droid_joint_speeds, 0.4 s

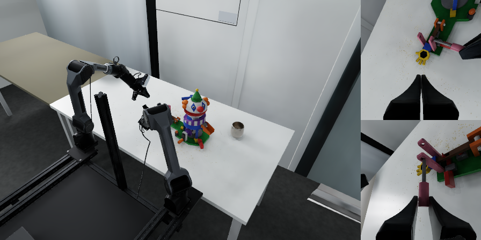R joints 62 123 -68 62 -29 16, 337 123 83, 74 44 -51, -8 -70 -71, 16. L joints 4 94 -60 -47 40 111, 391 221 157, 45 -40 -80, -88 -35 -32, 0. Camera -458 -636 948, 63 45 -63, 59 -81 1

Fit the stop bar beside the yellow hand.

[0.00, 0.00, 0.00, 0.00, 0.00, 0.00, 1.00, 0.00, 0.00, 0.00, 0.00, 0.00, 0.00, 1.00]
